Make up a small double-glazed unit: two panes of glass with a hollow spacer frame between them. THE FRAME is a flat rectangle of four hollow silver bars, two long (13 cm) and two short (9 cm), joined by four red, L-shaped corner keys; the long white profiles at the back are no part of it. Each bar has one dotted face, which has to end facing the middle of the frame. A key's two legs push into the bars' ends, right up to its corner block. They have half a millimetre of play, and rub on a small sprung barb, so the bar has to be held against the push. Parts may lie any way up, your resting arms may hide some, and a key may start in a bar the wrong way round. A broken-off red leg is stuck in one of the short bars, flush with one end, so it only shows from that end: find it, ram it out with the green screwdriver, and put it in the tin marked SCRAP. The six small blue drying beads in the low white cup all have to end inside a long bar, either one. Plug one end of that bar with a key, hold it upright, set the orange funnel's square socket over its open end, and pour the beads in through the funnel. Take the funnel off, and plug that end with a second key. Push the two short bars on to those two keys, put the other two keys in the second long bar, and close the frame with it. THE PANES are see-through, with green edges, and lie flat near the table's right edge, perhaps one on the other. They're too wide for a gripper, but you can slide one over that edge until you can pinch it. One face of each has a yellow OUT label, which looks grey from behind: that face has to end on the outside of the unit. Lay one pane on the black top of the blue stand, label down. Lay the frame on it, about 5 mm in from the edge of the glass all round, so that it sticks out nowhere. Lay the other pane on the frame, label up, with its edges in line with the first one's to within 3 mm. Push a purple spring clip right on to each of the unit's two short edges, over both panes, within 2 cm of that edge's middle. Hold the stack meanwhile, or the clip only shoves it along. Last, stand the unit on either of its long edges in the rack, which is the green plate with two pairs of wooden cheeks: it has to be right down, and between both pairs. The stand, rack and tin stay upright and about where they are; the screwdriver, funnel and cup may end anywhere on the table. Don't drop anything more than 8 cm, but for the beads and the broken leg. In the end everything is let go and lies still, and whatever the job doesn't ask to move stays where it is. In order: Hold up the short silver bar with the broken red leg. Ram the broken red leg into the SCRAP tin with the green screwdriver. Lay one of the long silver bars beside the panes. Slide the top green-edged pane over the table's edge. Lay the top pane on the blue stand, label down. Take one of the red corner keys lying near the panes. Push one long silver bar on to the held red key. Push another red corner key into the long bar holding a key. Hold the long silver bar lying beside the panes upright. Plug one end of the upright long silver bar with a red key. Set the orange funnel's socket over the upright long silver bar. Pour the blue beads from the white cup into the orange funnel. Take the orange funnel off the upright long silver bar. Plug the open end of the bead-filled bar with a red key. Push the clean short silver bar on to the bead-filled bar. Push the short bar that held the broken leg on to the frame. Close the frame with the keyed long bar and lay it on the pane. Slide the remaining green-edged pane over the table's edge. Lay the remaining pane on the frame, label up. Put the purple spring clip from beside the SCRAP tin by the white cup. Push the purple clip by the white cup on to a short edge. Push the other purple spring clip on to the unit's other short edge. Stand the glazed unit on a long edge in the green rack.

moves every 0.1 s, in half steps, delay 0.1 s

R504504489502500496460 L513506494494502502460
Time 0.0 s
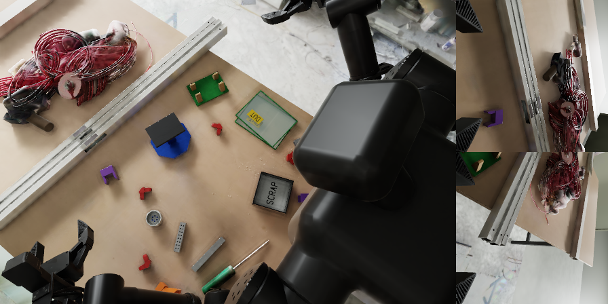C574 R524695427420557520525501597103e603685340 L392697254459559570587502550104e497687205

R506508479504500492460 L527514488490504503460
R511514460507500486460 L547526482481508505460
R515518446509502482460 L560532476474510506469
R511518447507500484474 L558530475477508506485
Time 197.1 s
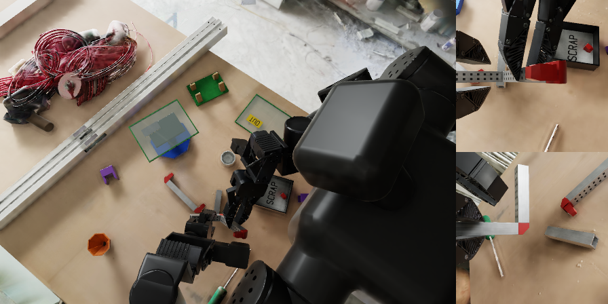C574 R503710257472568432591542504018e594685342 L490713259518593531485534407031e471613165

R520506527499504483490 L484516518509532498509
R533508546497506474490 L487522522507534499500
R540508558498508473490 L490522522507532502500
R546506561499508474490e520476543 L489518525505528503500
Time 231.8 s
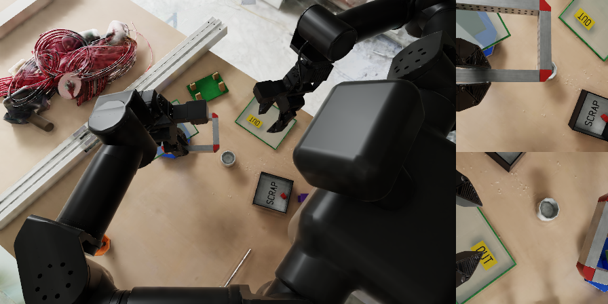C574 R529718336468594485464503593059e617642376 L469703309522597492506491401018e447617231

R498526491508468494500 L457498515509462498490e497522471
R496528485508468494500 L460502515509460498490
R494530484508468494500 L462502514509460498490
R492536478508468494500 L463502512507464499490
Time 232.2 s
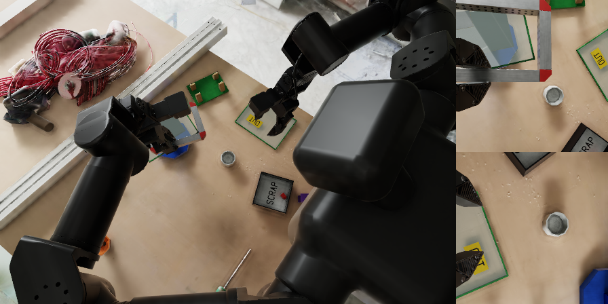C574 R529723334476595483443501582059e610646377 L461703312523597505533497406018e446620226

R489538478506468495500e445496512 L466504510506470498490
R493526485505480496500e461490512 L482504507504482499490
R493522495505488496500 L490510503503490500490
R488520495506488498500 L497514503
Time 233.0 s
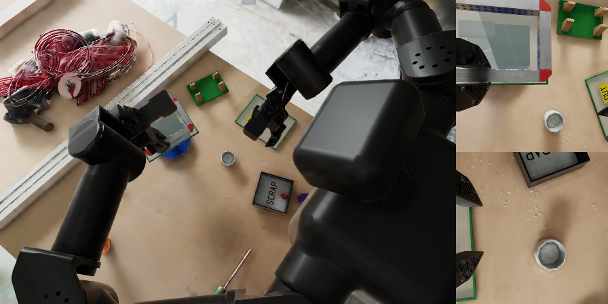C574 R526733327486597482422500562059e595646379 L454707314522596515555501416018e446623223

R494510502503498500500 L501506502
R494510502503496500500e483490504 L501508502e500514497
R493510498502494499500e478490505 L500510500e500514497
R490510503 L503510500
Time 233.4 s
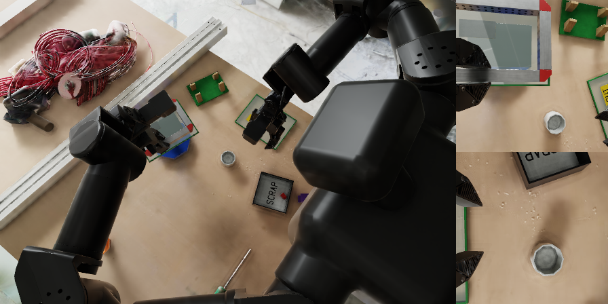C574 R526735325487598482420500560059e593646379 L453708315522597515555501417018e446624223

R493508504 L500506500
R497504505
R497502505
R497502505
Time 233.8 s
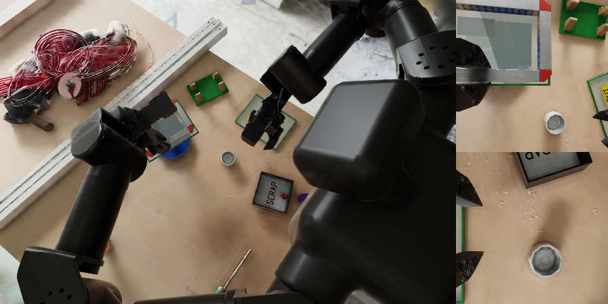C574 R525736325488598483419500559059e590646380 L454709314522596515555500417018e446625223

R497502505
R498502507
R498502507
R499502506
R499502506
R499502506
R498502504
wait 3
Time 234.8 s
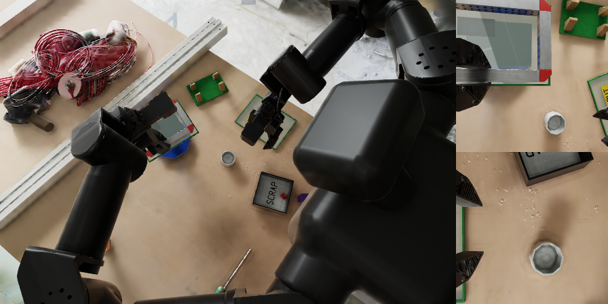C574 R524736326488598483419500559059e590646380 L454709314522596515555500417018e446625223

hold
L502504499
L504508499
L503508497
L503508497
L503510497
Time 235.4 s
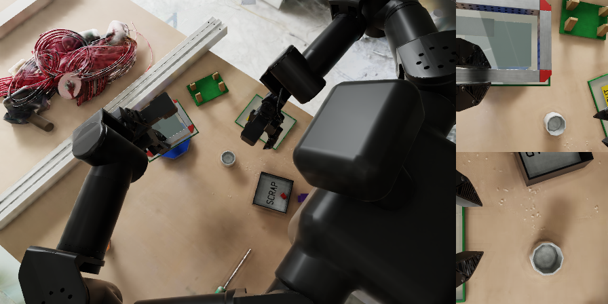C574 R524736326488598483419500559059e590646380 L454710315522596515555501417018e446626223

L503510497
L503506497
L503504497
L503504497
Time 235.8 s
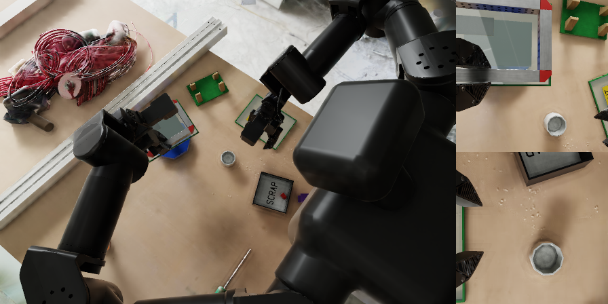C574 R524736326488598483419500559059e590646380 L454711315522596515555501417018e447626223

L503504497
L503504497
L503502497
L503502497
L503502497
L503502497
L503502497
L502502496
hold
hold
hold
hold
hold
L500500497
L500502497
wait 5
L502502499500500500516
L502502499500500500516
L502502499500500500514
L497494505501500502507
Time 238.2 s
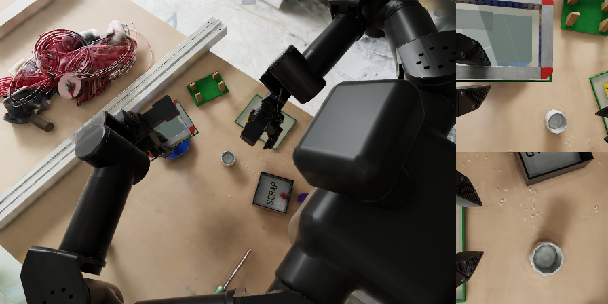C574 R524736326488598483419500559059e590646380 L455712313522596514555500417029e447626223

L495492507
L496492508
L496492508
L495492509
R498518501 L492472506
R497534503501498502500 L487452503
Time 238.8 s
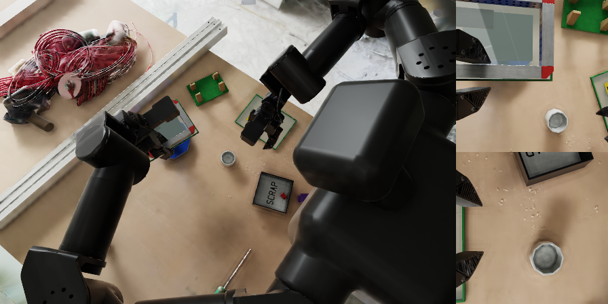C574 R524737326487598483419500559059e590646379 L455712313522596514555499417033e447626222

R504538499 L483440504
R507534496 L480438504
R510522502 L485458507
R515512508499498498500 L491476510
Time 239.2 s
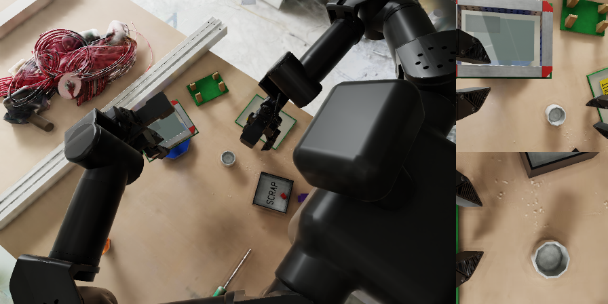C574 R524743326487598484419499559059e591647379 L453704311523596513555499417033e446623220

R525504518500492497500 L495488509
R536504527502486499500 L496488508
R541504528502482499500 L496488508
R544504531502482496500 L495488509
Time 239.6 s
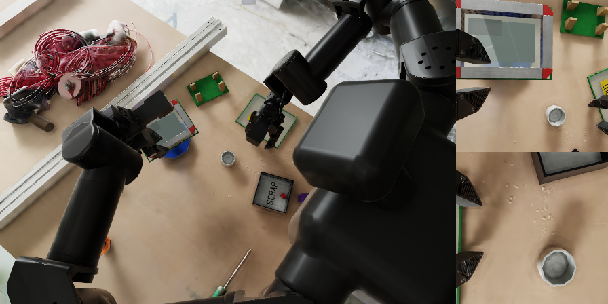C574 R526743328487598482415498553060e593644380 L453703311522597514555499417033e446622220

R543504532502482496500 L495490509
R540504532500482497500 L495490509
R538504533500482497500 L495488509
R535504536502482499500 L495488509
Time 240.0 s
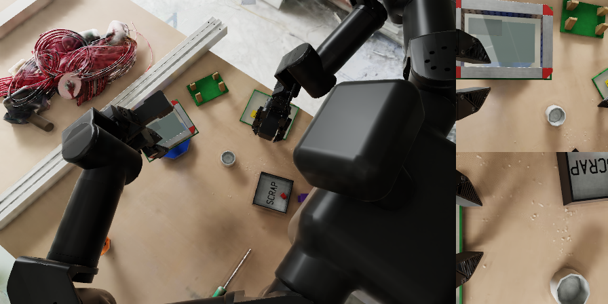C574 R533743333490598480408499539060e601637382 L453703311522597514555499417033e446622220

R534504537502482499500 L495490509
R534504537503484497500 L495490509
R523504528503490497500 L495490509
R519504523500492497500 L498490510
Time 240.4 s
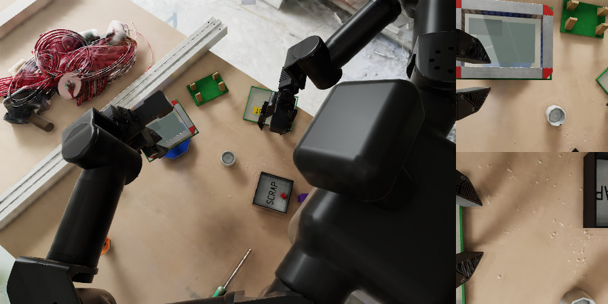C574 R538743338493598480404498527060e607633382 L453703311522597514555499417033e446622220

R518502524500492497500 L498490510
R517502527502492499500 L496490508
R515502521502494499500 L496492508
R510502512 L498492507
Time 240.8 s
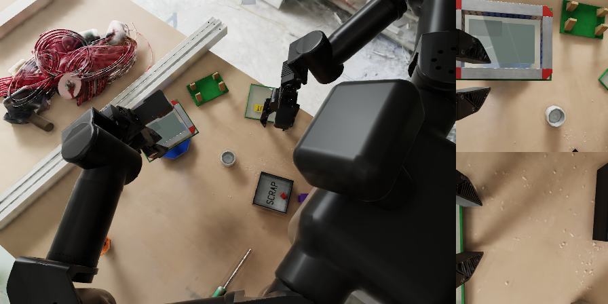C574 R541743342495598480402499519060e609631382 L452703312522597514555499417033e446622220

R509502511502498499500 L498492507
R510502512500496500500 L498492507
R511502517500494500500 L498492507
R513502518502494499500 L498492507
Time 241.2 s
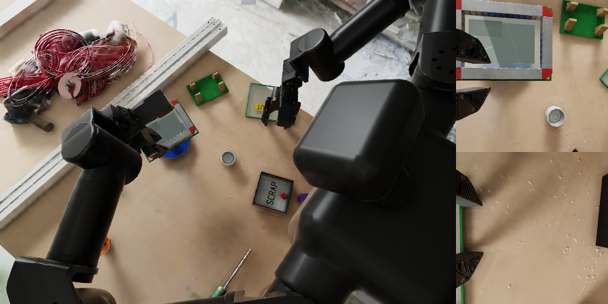C574 R542743344495598479401498516060e611631382 L452703312522597514555499417033e446622220

R510504515 L498492507
R508502509 L498494504
R506502508 L498498504
R506502508 L498498501
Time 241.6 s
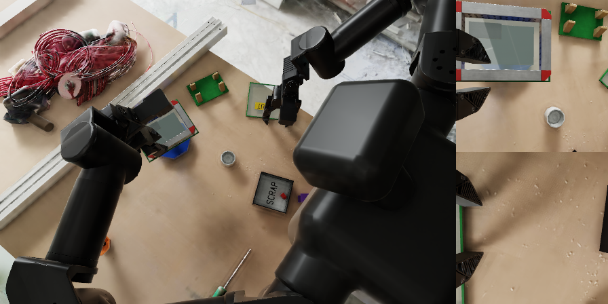C574 R543743345496598479401498513060e612630381 L452702312522596515555500417033e446622220

R505502506
R505502506
R505502506
R505502506
R504502505
R505502503
R505502503
R504502502
R504502502
R504502502
R504502502
R504502502
R504502502
R504502502
R504502502
R503494497
R502486493
R510454494498500501500
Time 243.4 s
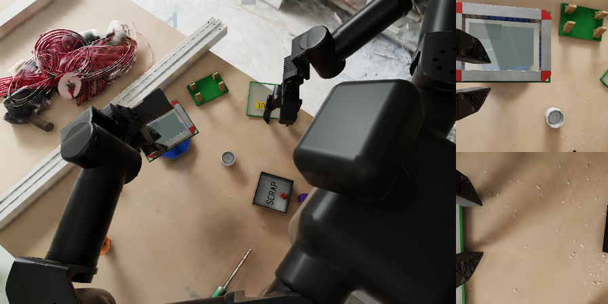C574 R543743346496598480401499514060e612630381 L452702312522596515555500417033e446622220

R517428496497498505500
R536416515496498511473
R556414526496496517473
R571420542495498519478
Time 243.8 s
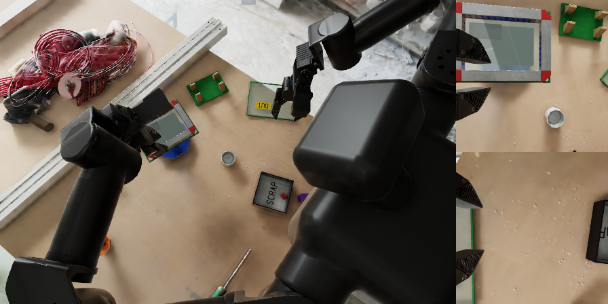C574 R550730346493597478401495512048e627624375 L452702312522596515555500417033e446622220

R577426548494500524491
R577434555495502528500
R577440558496504532500
R566454551497506537500e552462422
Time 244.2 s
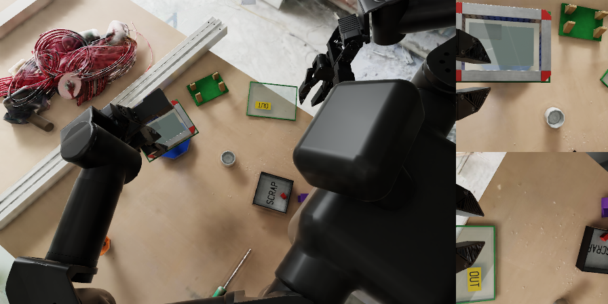C574 R565716354476593472403478510033e651616356 L452702312522596515555500417033e446622220

R558466545497508537500e532470445
R550484529498506535500
R535496523501508536500
R520506512502510537500
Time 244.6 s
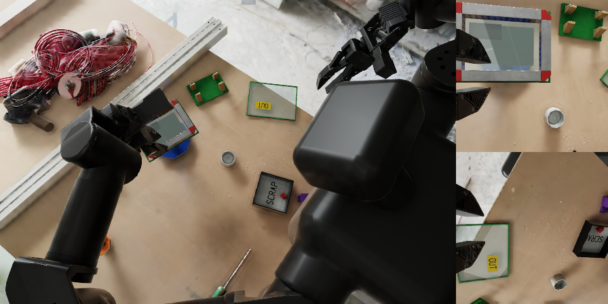C574 R575710362450582472413452514033e658612343 L452702312522596515555500417033e446622220

R512512511504510539500
R504518507505510537500
R498522510507510536500
R492524506508510538500
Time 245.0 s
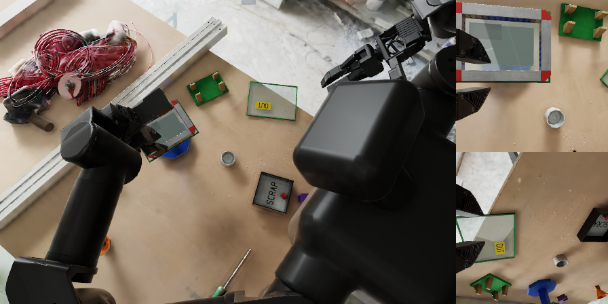C574 R577713364429567479430431516033e661620337 L452702312522596515555500417033e446622220

R491528508509510539500
R488532510509510539500e496560483
R486534512511512538500e490558491
R488542510512510537500
